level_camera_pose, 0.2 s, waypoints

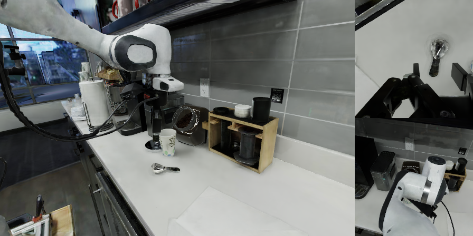R -92 259 556, -11 99 0, -15 -2 99, 50. Camera 445, -2 34 94, 100 6 0
R477565389489599500485498599050

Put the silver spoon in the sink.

R482583397493600499490500600050
